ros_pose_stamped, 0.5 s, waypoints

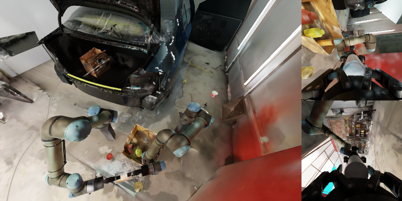R -497 170 489, -18 97 17, 4 18 -98, 87. L -506 224 494, 19 -97 -14, -6 -15 99, 66. Camera -578 33 1508, 63 -8 -77, -7 -100 4
right_pose: {position: {x: -0.4969, y: 0.1703, z: 0.4889}, orientation: {x: -0.637, y: -0.083, z: 0.044, w: 0.765}}
right_gripper: {position: 0.0872}
left_pose: {position: {x: -0.5057, y: 0.2238, z: 0.4936}, orientation: {x: 0.752, y: 0.040, z: 0.089, w: 0.651}}
left_gripper: {position: 0.0662}

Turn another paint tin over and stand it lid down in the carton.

right_pose: {position: {x: -0.4968, y: 0.1700, z: 0.4875}, orientation: {x: -0.637, y: -0.084, z: 0.043, w: 0.765}}
right_gripper: {position: 0.0472}
left_pose: {position: {x: -0.5062, y: 0.2232, z: 0.4932}, orientation: {x: 0.752, y: 0.039, z: 0.089, w: 0.652}}
left_gripper: {position: 0.0264}
